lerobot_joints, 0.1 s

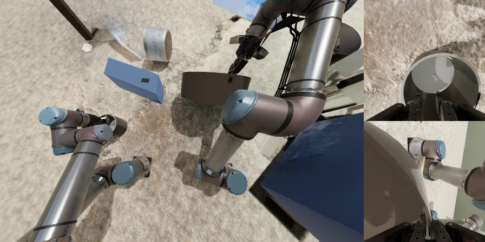R joints 77 -53 40 -16 -78 -98, 489 -221 396, -78 41 -47, -52 -2 85, 6. L joints 105 -113 136 -124 -87 -11, 291 528 169, 17 9 -98, -45 89 1, 26. Camera 152 -31 837, 25 5 -97, 6 -100 -4
{"right_j1.pos": 76.7, "right_j2.pos": -53.1, "right_j3.pos": 40.3, "right_j4.pos": -15.6, "right_j5.pos": -78.0, "right_j6.pos": -97.8, "right_grip.pos": 6, "left_j1.pos": 104.9, "left_j2.pos": -113.1, "left_j3.pos": 136.5, "left_j4.pos": -123.6, "left_j5.pos": -87.3, "left_j6.pos": -11.0, "left_grip.pos": 30}

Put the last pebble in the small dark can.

{"right_j1.pos": 76.7, "right_j2.pos": -52.9, "right_j3.pos": 40.4, "right_j4.pos": -15.9, "right_j5.pos": -77.8, "right_j6.pos": -97.8, "right_grip.pos": 0, "left_j1.pos": 101.3, "left_j2.pos": -116.2, "left_j3.pos": 136.6, "left_j4.pos": -120.1, "left_j5.pos": -87.0, "left_j6.pos": -12.4, "left_grip.pos": 30}
